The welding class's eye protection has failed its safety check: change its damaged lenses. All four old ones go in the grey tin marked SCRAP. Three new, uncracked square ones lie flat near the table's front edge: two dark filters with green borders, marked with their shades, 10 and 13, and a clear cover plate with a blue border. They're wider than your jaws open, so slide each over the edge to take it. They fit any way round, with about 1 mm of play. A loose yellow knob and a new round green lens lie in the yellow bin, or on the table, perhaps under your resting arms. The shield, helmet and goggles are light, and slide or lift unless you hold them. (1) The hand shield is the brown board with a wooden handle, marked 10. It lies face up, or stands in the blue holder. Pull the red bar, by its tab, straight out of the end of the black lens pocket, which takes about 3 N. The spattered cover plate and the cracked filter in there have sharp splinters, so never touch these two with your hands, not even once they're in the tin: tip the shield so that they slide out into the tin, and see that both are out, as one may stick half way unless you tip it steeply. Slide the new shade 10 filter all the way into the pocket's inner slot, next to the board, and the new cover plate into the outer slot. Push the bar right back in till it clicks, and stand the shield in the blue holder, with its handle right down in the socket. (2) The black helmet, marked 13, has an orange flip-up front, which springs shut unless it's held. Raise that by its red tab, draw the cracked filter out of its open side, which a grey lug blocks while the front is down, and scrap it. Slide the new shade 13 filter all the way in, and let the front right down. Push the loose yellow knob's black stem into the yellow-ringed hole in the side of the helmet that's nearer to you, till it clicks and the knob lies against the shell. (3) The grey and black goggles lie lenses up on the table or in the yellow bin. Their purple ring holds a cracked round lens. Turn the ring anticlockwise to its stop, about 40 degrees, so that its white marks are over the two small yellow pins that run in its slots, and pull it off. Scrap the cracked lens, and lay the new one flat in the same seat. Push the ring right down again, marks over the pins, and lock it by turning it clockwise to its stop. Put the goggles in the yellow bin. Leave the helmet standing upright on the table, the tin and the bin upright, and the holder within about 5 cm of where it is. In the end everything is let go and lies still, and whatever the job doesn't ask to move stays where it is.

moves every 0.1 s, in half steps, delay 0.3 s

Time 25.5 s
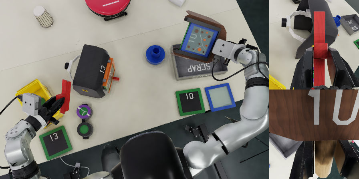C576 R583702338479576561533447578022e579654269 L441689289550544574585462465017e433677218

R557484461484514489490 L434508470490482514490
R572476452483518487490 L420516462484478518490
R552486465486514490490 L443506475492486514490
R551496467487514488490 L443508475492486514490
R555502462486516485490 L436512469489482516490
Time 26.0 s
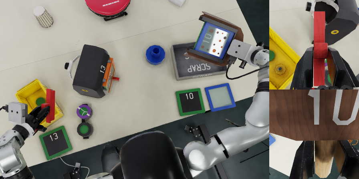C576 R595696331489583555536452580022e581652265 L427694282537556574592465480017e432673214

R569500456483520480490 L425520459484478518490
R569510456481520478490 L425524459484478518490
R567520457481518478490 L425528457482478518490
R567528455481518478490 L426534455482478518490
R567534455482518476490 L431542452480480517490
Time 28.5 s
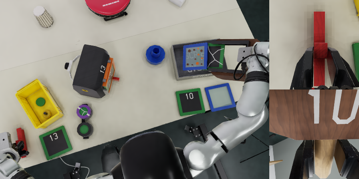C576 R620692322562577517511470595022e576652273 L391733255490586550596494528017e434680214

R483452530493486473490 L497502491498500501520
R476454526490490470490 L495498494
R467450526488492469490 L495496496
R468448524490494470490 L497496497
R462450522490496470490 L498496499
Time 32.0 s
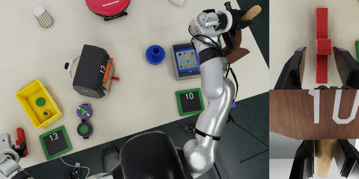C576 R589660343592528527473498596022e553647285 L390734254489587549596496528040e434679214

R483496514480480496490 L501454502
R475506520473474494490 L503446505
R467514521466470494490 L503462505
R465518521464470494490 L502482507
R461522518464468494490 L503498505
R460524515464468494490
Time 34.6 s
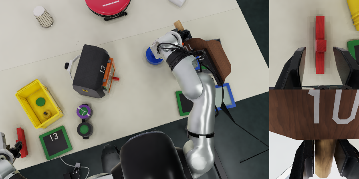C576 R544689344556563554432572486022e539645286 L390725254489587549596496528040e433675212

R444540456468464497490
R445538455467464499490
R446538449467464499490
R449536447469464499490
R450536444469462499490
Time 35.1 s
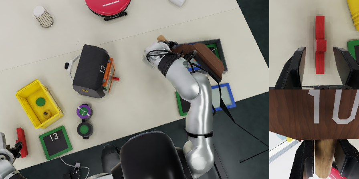C576 R533699337543575551441566453022e537645286 L390725254489587549596496528040e433675212

R450534442466462501490
R450534437466462501490
R452532436469464499490
R451532433468464501490
R451532433466464501490
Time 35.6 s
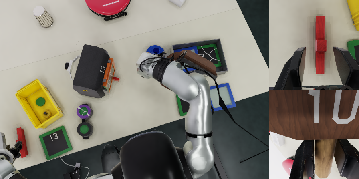C576 R522706326530585542457552426022e535645286 L390725254489587549596496528040e433675212

R449532431468462501490
R448532430468462501490
R444530429470462504490
R441530431469462506490
R460520451478474504490
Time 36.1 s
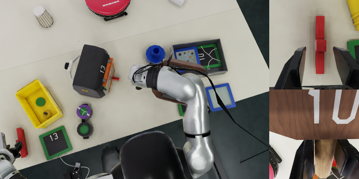C576 R512713313520594529479533408022e532646285 L390725254489587549596496528040e433675212

R458518450480476505490
R454518443478474504490
R458518446480476505490
R459516446479476506490
R455516439476474505490
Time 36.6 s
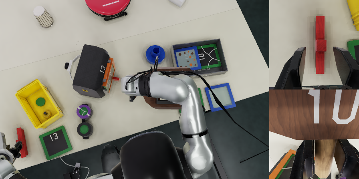C576 R502718302513598517499517401022e528647285 L390725254489587549596496528040e433675212

R458514444477476506490
R460516444479478506490
R461520447479480506490
R467518451482482505490
R481526472489490503490
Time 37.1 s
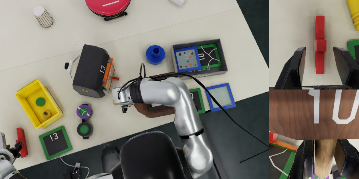C576 R493721291507600505517504402022e523650284 L390725254489587549596496528040e433675212

R492532485493498502490
R496534486
R498528493
R498524493
R498522493
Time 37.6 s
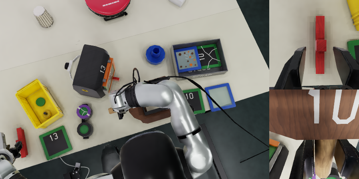C576 R488727285504600497526496404022e520654283 L390725254489587549596496528040e433675212

R500520494
R500514492
R500514492
R500514492
R500518492
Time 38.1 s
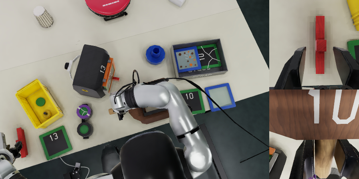C576 R488732285504600497526497403022e519658283 L390725254489587549596496528040e433675212

R500512492
R500506492
R500502492
R501502490496500499535
R501502490496500499535
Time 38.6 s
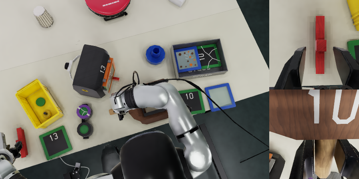C576 R488734285504600498526497403022e519660283 L390725254489587549596496528040e433675212

R501502490496500499529
R501502490496500499510
R498500491
R498500493
R499500496
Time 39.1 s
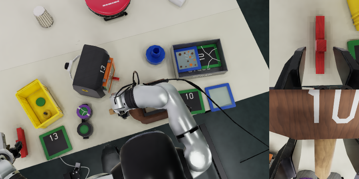C576 R488735285504600498526497403055e518660283 L390725254489587549596496528040e433675212

hold
hold
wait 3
R500484500 L500500500499500502516
R500470500 L500500500500500500516
R501452498 L500500500500500500510
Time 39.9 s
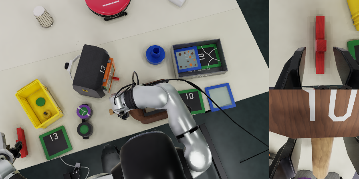C576 R488735284504600497526496404056e518659283 L390725254489587549596496528040e433675212

R501444496
R499442496499502502500
R498446493496506505500
R490456491494518513460
R484464491492528519460
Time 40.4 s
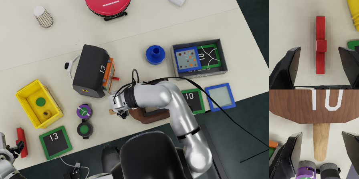C576 R488726285504600497526497403056e520654283 L390725254489587549596496528056e433675212

R481470492492536521460
R483472495489538522476
R491476502488540519491
R495478509488542519500
R501484517488542519500
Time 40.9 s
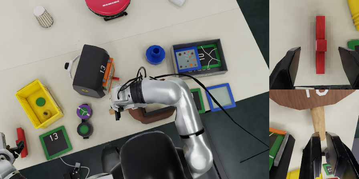C576 R486718284493600494509495401005e525649284 L390725254489587549596496528056e433675212

R503488524487542521500
R507492531487540521500 L502498501
R506494537487540521500
R508494542490540520500 L522492511497512497500
R509494547491540522500 L541484518494522492500
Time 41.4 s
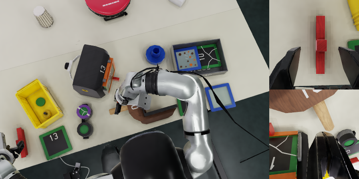C576 R487714290475596490475484404000e535650287 L390725254489587548596496528056e433674212

R510492551493540523500 L562478524491534489500
R510492551493538523500 L573476528489538488500
R504490537495526515500 L559484519490528491500
R506488537497526516500 L561484520490528491500
R508486538495528517500 L567482522490530491500
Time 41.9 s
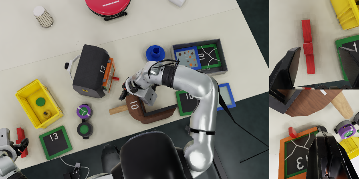C576 R490715299460592493453474416000e545653288 L397722257499588547599493515056e433672211

R510488536495528517500 L561482520492528493500
R507486533495528515500 L564484523493528494500
R510486536495528515500 L569484527493530496500
R512486537495528515500 L567484526495530496500
R515488536496528513500 L570488525494530498500
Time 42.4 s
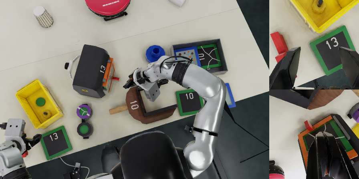C576 R494714307451587499440466428000e551655288 L410719261514591539599488494056e432668212

R513486533494528515500 L574492524494530498500
R517486534494530513500 L576490526496530501500
R520486533492530512500 L577498521496528501500
R520486531492530512500 L580502519496528501500
R521488529490528512500 L584504520496530501500
